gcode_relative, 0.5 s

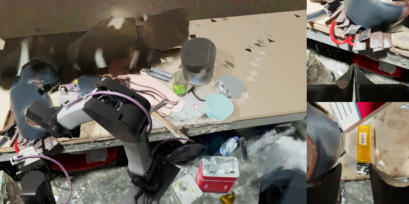R 356 -220 32, 49 -46 -74, -80 -58 -17, 44. L 333 -61 49, 89 -41 -19, -42 -91 -1, 0. Camera -182 10 854, 35 -50 -80, -81 -58 1

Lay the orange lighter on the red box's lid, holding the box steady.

T1 G91 G1 X-0.3 Y2.1 Z0.8 A-0.1 B0.0 C0.2 S43.1
